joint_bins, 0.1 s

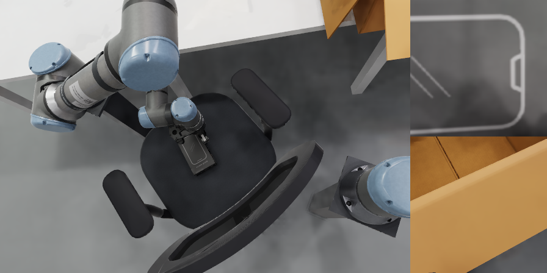R joints -72 -55 -112 -78 82 16, 376 -537 413, 45 -2 -89, -1 -100 2, 88. L joints -152 -152 -137 18 92 154, 48 113 -270, 3 4 -100, 60 80 4, 52. Camera -162 -254 833, 17 30 -94, 40 -89 -21

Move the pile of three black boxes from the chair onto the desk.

128 128 128 128 128 128 255 127 127 126 131 128 121 153
